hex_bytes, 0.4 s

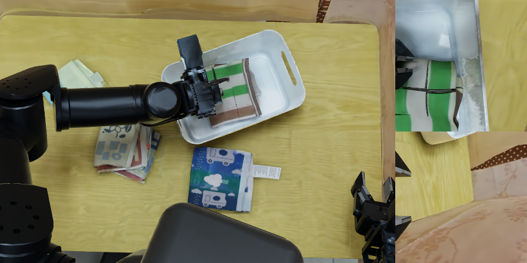R 368 982 51, 16 58 80, 98 1 -21, 51. L 23 1131 265, 10 98 17, 96 -14 23, 9. Camera 1168, 0 99 16, 100 0 0

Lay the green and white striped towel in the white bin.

8008008008008008008728278256887FE7F5802B8B
